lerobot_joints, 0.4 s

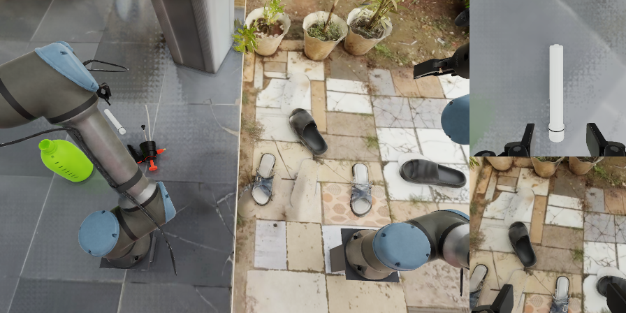R joints -72 -56 -111 -77 83 11, 388 -453 705, 48 0 -88, 8 -100 4, 87. L joints -55 -121 -102 -49 90 -8, 564 638 278, -1 -1 -100, 69 -73 0, 51. Camera -114 0 1269, 42 5 -91, 5 -100 -3
{"right_j1.pos": -71.9, "right_j2.pos": -56.4, "right_j3.pos": -110.7, "right_j4.pos": -76.9, "right_j5.pos": 82.6, "right_j6.pos": 10.8, "right_grip.pos": 99, "left_j1.pos": -54.8, "left_j2.pos": -121.3, "left_j3.pos": -101.9, "left_j4.pos": -48.8, "left_j5.pos": 90.4, "left_j6.pos": -8.2, "left_grip.pos": 58}

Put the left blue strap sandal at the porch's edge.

{"right_j1.pos": -68.5, "right_j2.pos": -65.4, "right_j3.pos": -111.2, "right_j4.pos": -70.3, "right_j5.pos": 83.1, "right_j6.pos": -2.7, "right_grip.pos": 99, "left_j1.pos": -54.8, "left_j2.pos": -121.3, "left_j3.pos": -101.9, "left_j4.pos": -48.8, "left_j5.pos": 90.4, "left_j6.pos": -8.2, "left_grip.pos": 58}
